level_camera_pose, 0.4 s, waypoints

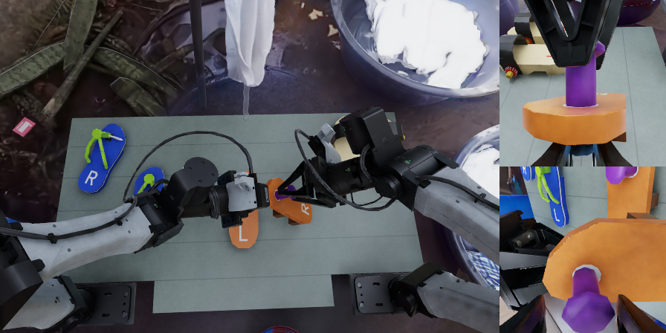R 95 602 145, -76 64 -9, 65 76 -9, 47. L 46 640 143, 88 45 15, 13 6 -99, 17. Camera 883, 2 95 31, 100 -2 0
R524650286424564491565576491047 L512660286588545515513506401017

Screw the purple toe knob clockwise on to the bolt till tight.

R524651287424565492562575524000 L512660285588545515513506401000
